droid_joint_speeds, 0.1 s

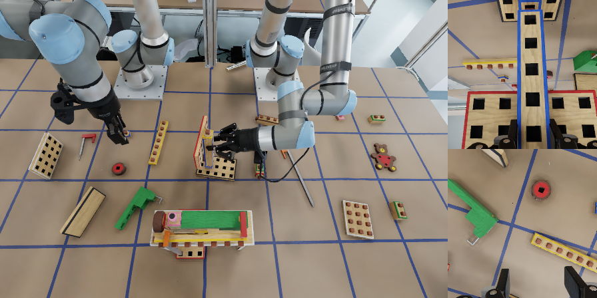R joints 89 -88 98 -101 -90 69, 510 -251 273, 0 0 -100, -94 -35 0, 59. L joints -89 -108 -110 -74 29 294, 495 13 194, -16 -88 -44, 98 -18 -1, 32. Camera 869 24 809, -50 5 -87, 2 100 4

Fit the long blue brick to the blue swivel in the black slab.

[0.00, 0.00, 0.00, 0.00, 0.00, 0.00, 0.33, 0.01, -0.02, 0.00, -0.02, -0.02, 0.03, 1.00]
